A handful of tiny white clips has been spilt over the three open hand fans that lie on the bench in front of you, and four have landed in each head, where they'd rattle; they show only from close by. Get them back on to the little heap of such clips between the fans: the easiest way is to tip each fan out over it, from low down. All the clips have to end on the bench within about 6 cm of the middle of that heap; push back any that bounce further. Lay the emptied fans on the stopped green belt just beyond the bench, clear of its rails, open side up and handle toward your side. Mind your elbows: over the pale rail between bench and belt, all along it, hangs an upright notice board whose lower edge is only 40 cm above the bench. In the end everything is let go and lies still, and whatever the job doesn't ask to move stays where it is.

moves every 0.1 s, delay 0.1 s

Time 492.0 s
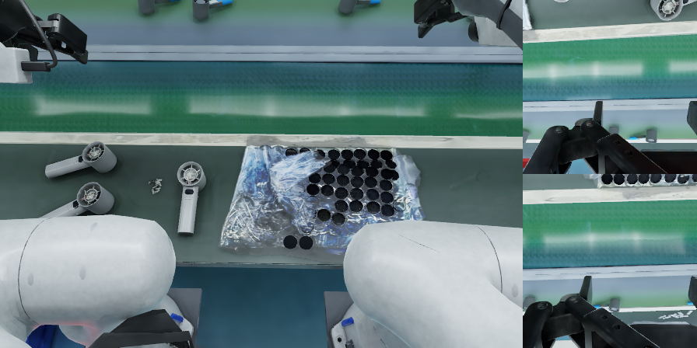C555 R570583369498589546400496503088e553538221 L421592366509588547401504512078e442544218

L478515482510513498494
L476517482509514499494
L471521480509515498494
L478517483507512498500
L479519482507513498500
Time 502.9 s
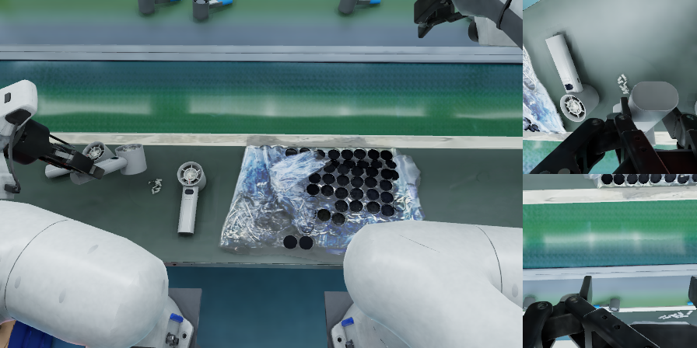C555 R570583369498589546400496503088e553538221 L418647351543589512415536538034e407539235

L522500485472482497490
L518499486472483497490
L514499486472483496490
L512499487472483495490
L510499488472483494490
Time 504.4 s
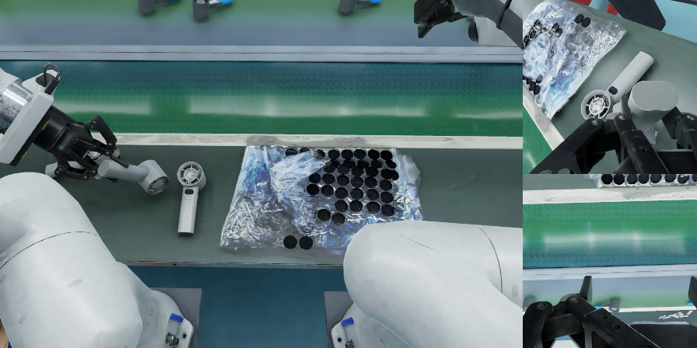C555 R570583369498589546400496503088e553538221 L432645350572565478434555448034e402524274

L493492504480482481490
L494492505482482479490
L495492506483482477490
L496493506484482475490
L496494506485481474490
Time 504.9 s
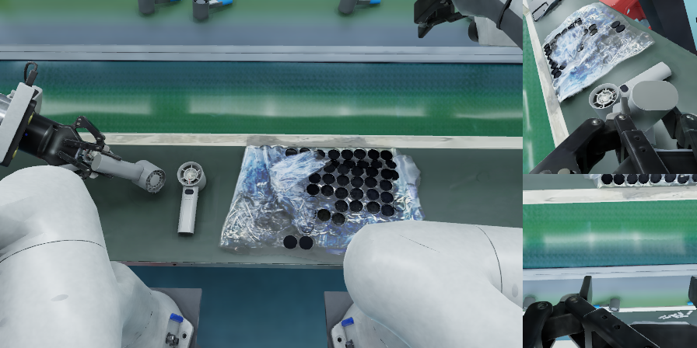C555 R570583369498589546400496503088e553538221 L428645352586547483457550425034e393530280

L497496506486482473490
L496497506488482472490
L496498506489482472490
L495498505490482472490
L494498504491484473490
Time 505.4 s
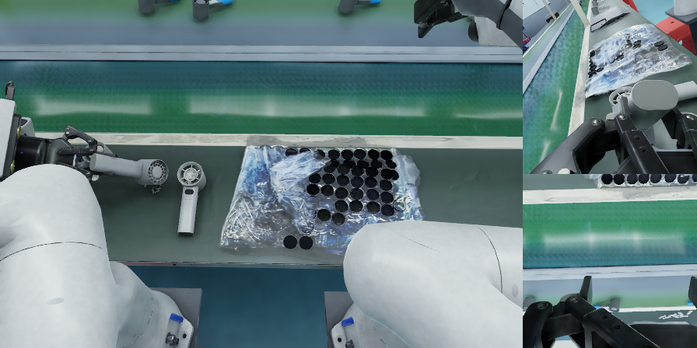C555 R570583369498589546400496503088e553538221 L426646355598519502493545411034e380544276

L494498504492485474490
L495496503494488478490e481542478
L494495502494488478490e484540477
L493494502494487478490
L493494500495489480490
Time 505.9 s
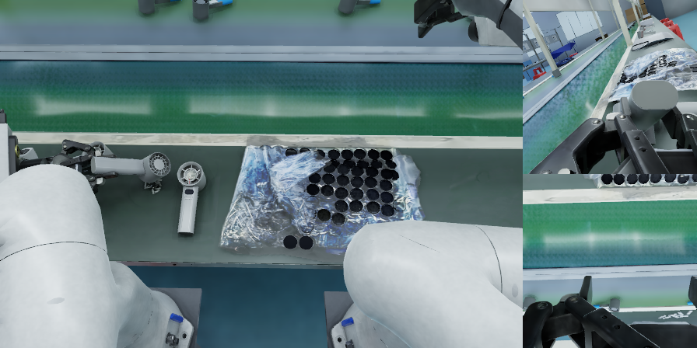C555 R570583369498589546400496503088e553538221 L425649357598499517517536408034e373557271

L494493498498492484490
L495491497499496489490
L496489497500498492490
L496488497500499493490
L497488496500500494490
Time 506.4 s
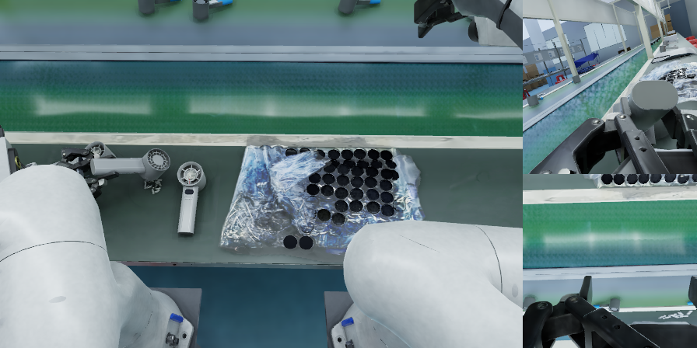C555 R570583369498589546400496503088e553538221 L424651358595488527530530409034e370564267

L497488495500500494490
L498491496500500496490
L498495497500499497490
L499497498
hold
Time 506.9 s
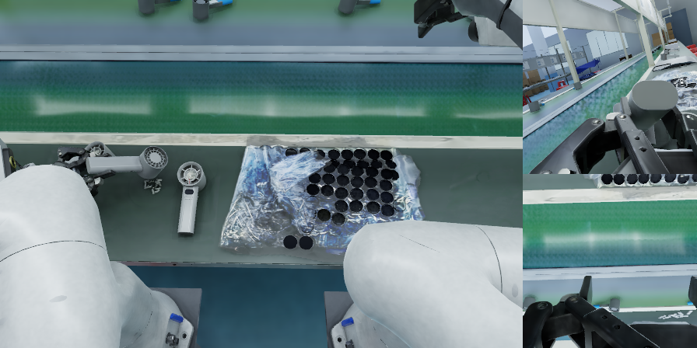C555 R570583369498589546400496503088e553538221 L423648357595484527531529409034e370564266

hold
hold
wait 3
L500500504503500505490
L498499507506500509490
L495498513510499515490
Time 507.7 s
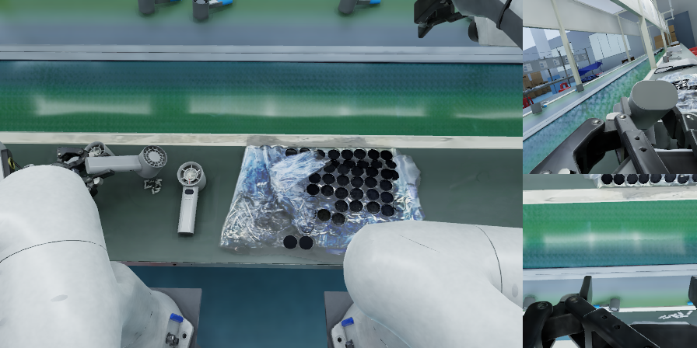C555 R570583369498589546400496503088e553538221 L423647357595482528532529410034e370565265

L492499516514499521490
L490500517516498525490
L490501515517499528490
L491503513517499529490
L493504511517499529490
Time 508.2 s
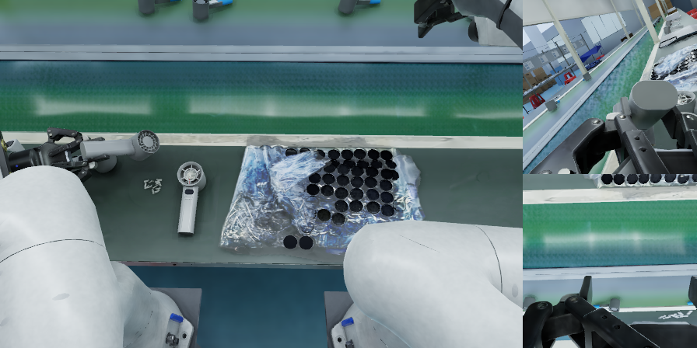C555 R570583369498589546400496503088e553538221 L419644366596496529527549417034e372560265

L493506510517499529490
L492507509517500529490
L490508510517500529490e518475491
L489509511517500530490e517478491
L487509513518501529490
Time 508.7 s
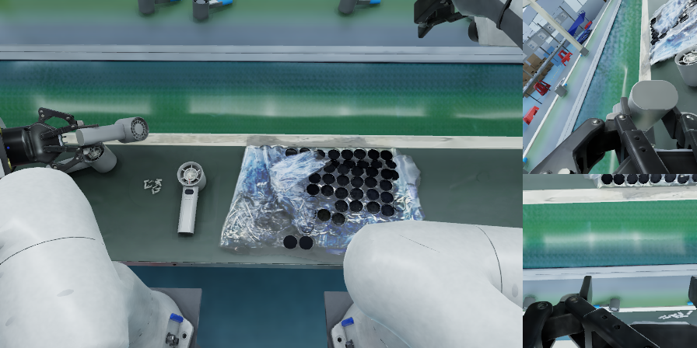C555 R570583369498589546400496503088e553538221 L415642373593518532511570430034e377552264

L485510513518501529490
L483511514518502529490
L481512515518502529490
L479513516517503529490
L477514517517504528490
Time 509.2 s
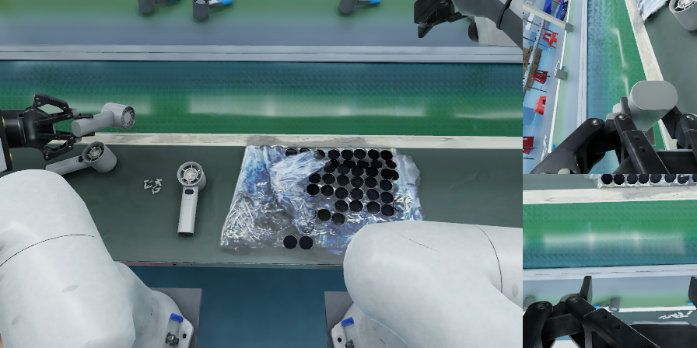C555 R570583369498589546400496503088e553538221 L409643380585536538488584447034e380548262

L475514518517504528490
L473515520518505528490
L470515521518505529490
L469515523518505529490
L467514526518505528490
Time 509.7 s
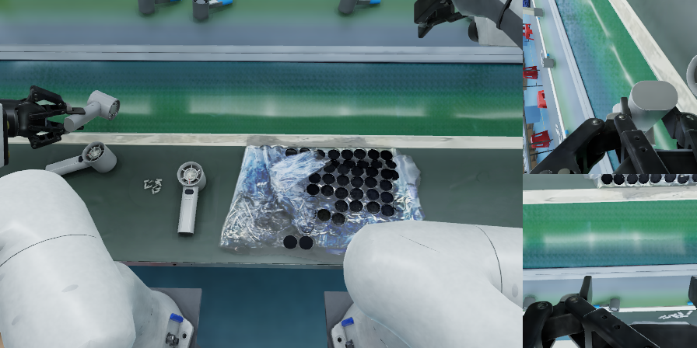C555 R570583369498589546400496503088e553538221 L400646387573552545461585465034e380547263

L466514528518505528490
L463513530518505527490
L460513532518505527490
L456515533518504526490
L453517533519504526490e482526508
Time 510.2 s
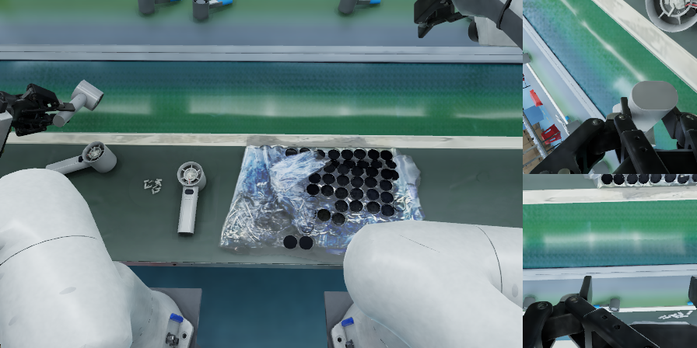C555 R570583369498589546400496503088e553538221 L388650396558563552435574482034e379548265

L465513526515503520490
L464513526515503520490
L461513527515503521490
L467511523512502518490
L464512526513501520490
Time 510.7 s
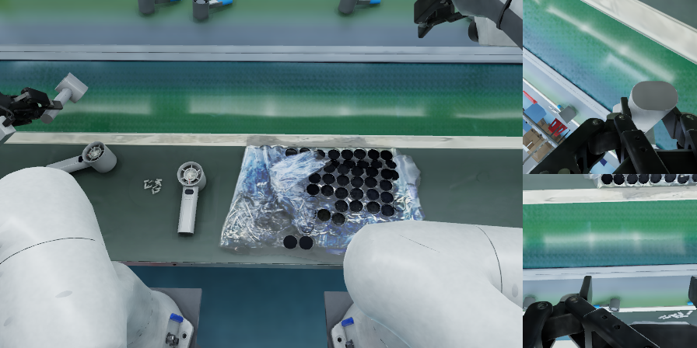C555 R570583369498589546400496503088e553538221 L376655403545566561420559495034e375554267

L460513528514501522490
L467510524512501519490
L464511525513500520490
L460512527514500523490
L465509523512500520490
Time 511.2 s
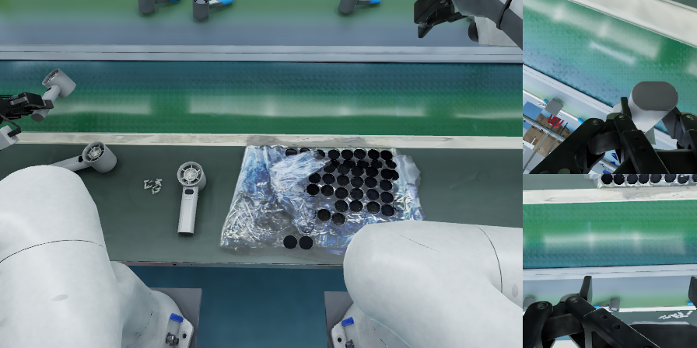C555 R570583369498589546400496503088e553538221 L365659409532565569410543501034e371560270

L463511524512499521490
L459511526514498523490
L465508523512498520490
L464510524512498520490
L464511523512498521490
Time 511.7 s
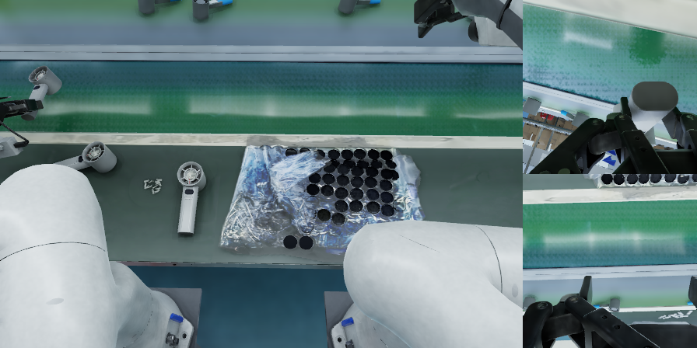C555 R570583369498589546400496503088e553538221 L354664415517562577403524503034e368568273

L465509522511498520490
L470511520510499518490
L475511518509499515490
L478510515508499513490
L483505512506499511490
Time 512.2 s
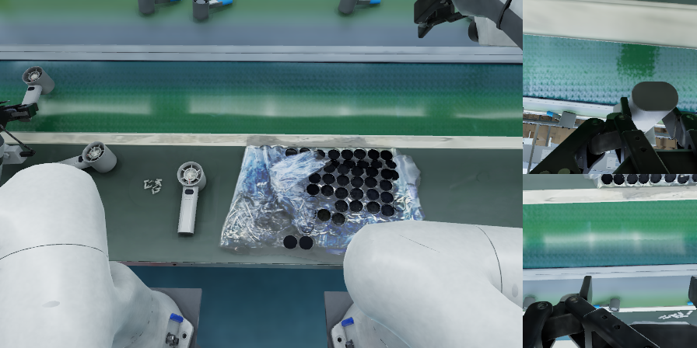C555 R570583369498589546400496503088e553538221 L346670419508557582400509503034e365579276

L486504510505499510490
L489502509504499509490
L490502508504499508490
L491501508503499508490
L490502507503499508490
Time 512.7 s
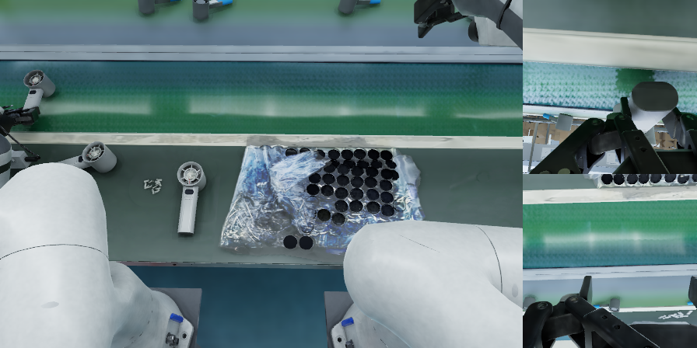C555 R570583369498589546400496503088e553538221 L344674421506555583400507503034e364585277

L490502507503499508490
L491501507503499508490
L491499506503499508490
L491498506503499508490
L491498506503500507490
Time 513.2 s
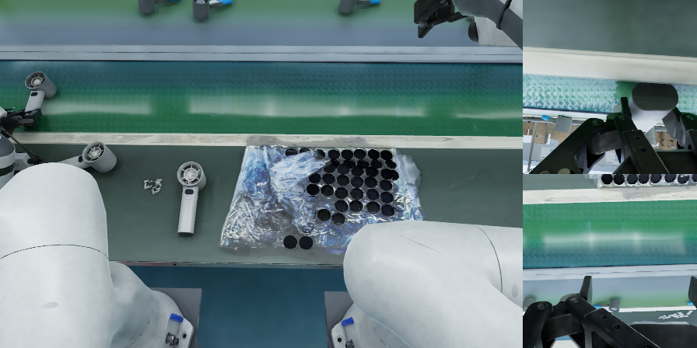C555 R570583369498589546400496503088e553538221 L344676421506555583400507502034e364587277

L491498505502500507490
L491498505502500507490
L491498505502500507490
L492498505502499506490
L494498504502499504490
L497498503501499503490
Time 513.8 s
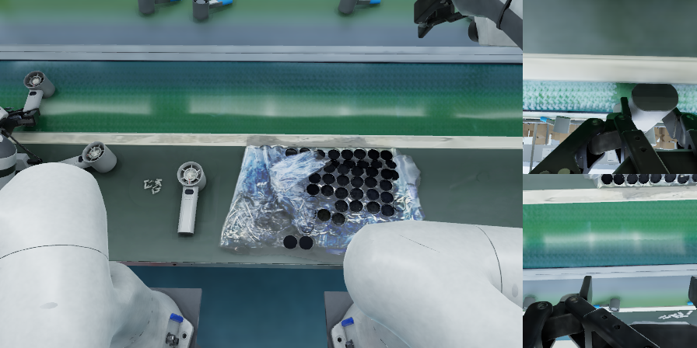C555 R570583369498589546400496503088e553538221 L343676422504554584400502503034e364588278

L499498501
L500498500
L500498499
L500498498
L500498498
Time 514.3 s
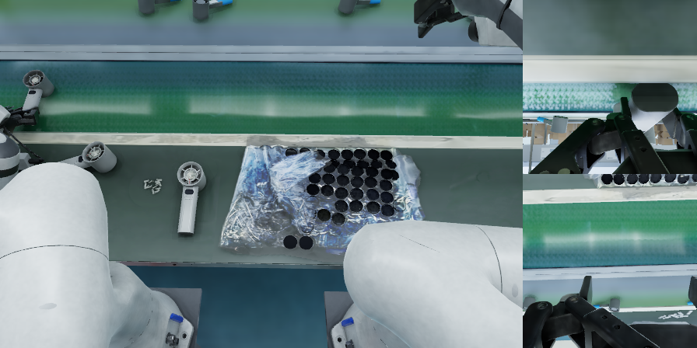C555 R570583369498589546400496503088e553538221 L342676423501553585400500502034e364589279

L501498498
L501498498
L501498498
L501498498
L501498498
L501498498
L501498498
L502499499
L503499499
L503500499
L502500499
hold
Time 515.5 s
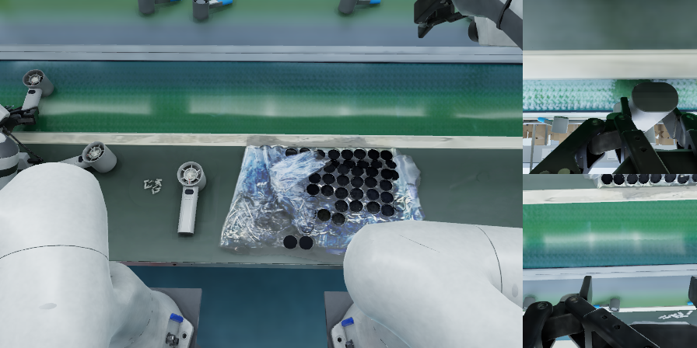C555 R570583369498589546400496503088e553538221 L342675423501553585400499502034e364588279

hold
hold
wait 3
L500500500500500499530
L500500500500500499530
L500500500500500500530
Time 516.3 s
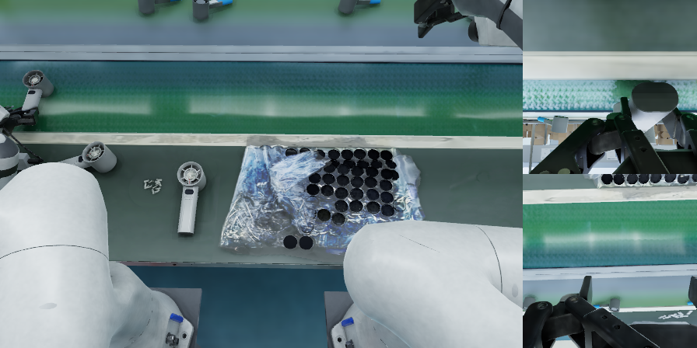C555 R570583369498589546400496503088e553538221 L342675422501553585400500502038e364588278

L500500500500500500522
L500500501500501500513
L501501501
hold
hold
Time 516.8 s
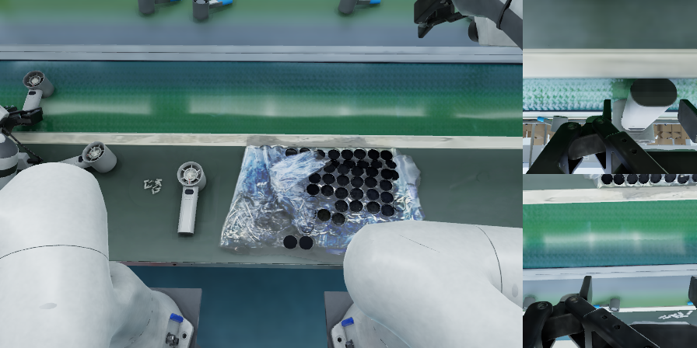C555 R570583369498589546400496503088e553538221 L342675422501553585400500502064e364588278

hold
hold
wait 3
L499489497
L499478494
L500460487500501500500
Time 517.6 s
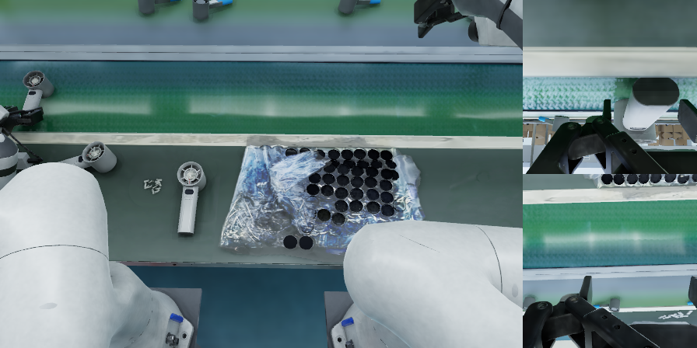C555 R570583369498589546400496503088e553538221 L342674422502553585400500502064e364587277

L503448480499503500500
L513453475498511500500
L521463472497518500500
L527481473498523500500
L528494477499525501500
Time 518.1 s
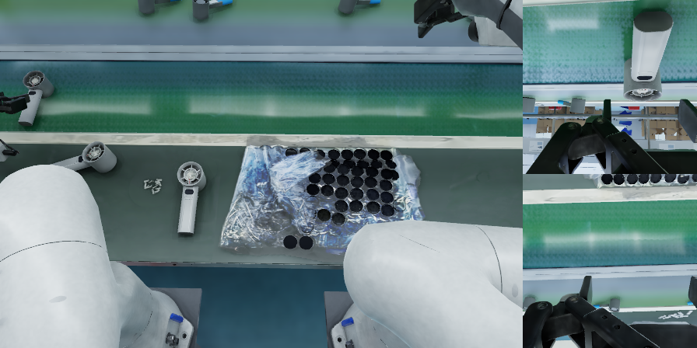C555 R570583369498589546400496503088e553538221 L345658417513553584401501514064e366579268

L529503484501527502500
L530506491504527502500
L527506495505527501500
L524507496506527500500
L522506493506527500500
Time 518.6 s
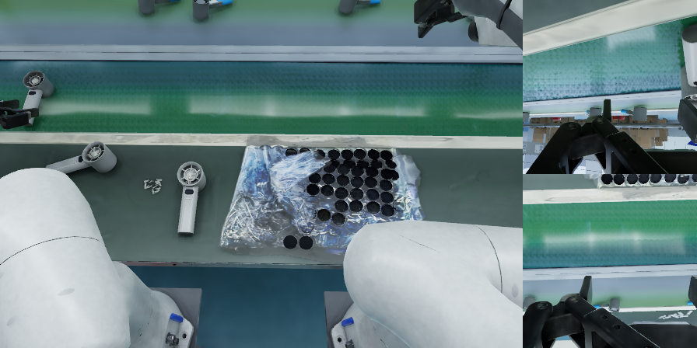C555 R570583369498589546400496503088e553538221 L356659409537556574410501544064e368581259

L520505490506527500500
L519503484506527500500
L519501480505527501500e497508508
L517499473505527501500e498502507
L517497468505527501500
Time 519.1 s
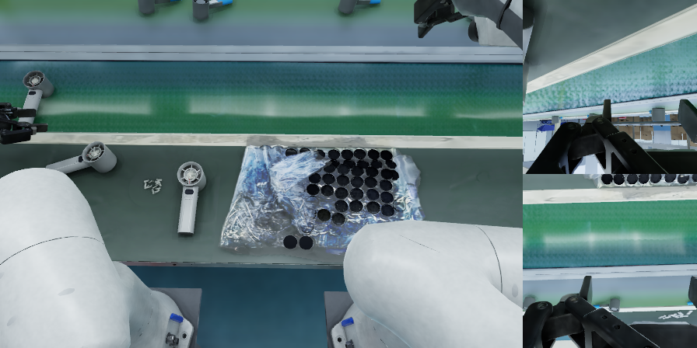C555 R570583369498589546400496503088e553538221 L366662401561555557432501573064e367586258

L511495477504520500500
L509493475504518500500
L508492471504517500500
L508491468503517500500
L504493476503512501500
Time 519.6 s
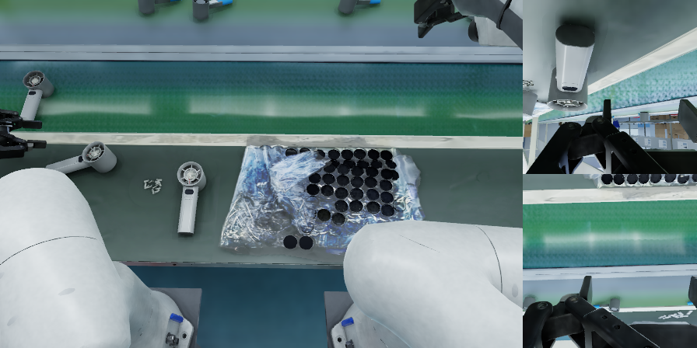C555 R570583369498589546400496503088e553538221 L372661388575554539454499589064e367586258

L503494479503511501500
L503494482503510501500
L504495483503510501500
L503495485502509502500
L501496488502508502500
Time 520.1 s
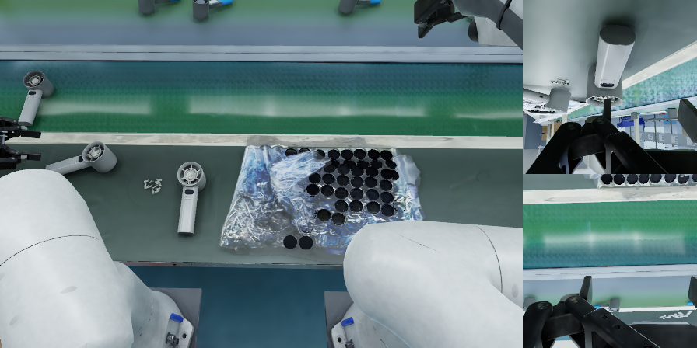C555 R570583369498589546400496503088e553538221 L374659378580553528468499595064e368584256

L500496490502507502500
L500497491502507502500
L500498491503507502500
L500498491503506502500
L499498493503505502500
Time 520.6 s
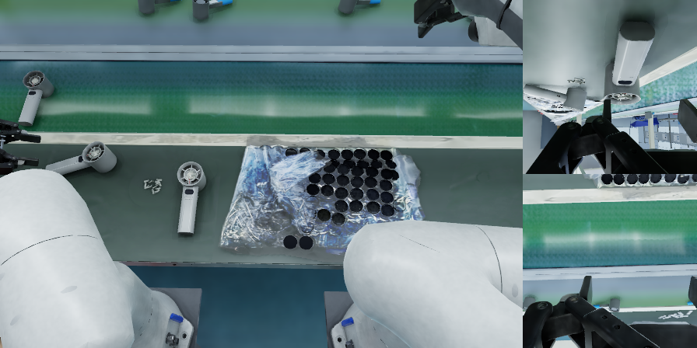C555 R570583369498589546400496503088e553538221 L376659374582553523474499597064e369583256

L498498496502504502500
L498498499502503502500
L498499500502503502500
L498499501502503502500
L499499501502503501500
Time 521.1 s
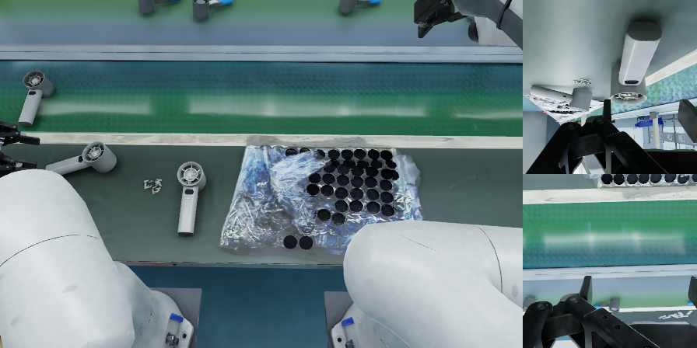C555 R570583369498589546400496503088e553538221 L376658372582553521476498597064e369582255

L499499501502502501500
L499500502
L499500502
L499500502
L499500502
